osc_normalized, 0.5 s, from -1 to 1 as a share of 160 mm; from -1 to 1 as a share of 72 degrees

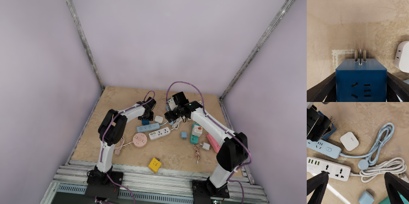R 385 -61 182, 40 28 -87, 66 -75 7, 83. L 422 116 48, 33 0 -95, -2 -100 -1, 60. Camera -90 42 871, 64 3 -77, 9 -100 3

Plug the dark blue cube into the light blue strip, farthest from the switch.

[-0.014, 0.513, 0.207, 0.156, -0.167, 0.283, -0.90, -0.110, 0.040, 0.342, -0.276, 0.165, 0.286, 0.57]
